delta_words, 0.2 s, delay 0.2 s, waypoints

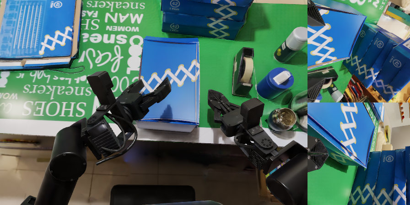R 194 683 273, -35 44 83, 92 1 39, 0. L 9 602 287, 52 40 76, 78 -59 -22, 96. Camera 797, 0 94 34, 100 0 0

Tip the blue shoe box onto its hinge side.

R left 5 down 12 near 4 ccw 4 L right 4 down 17 away 11 tipnear 4 ccw 2 tipright 1 open 7
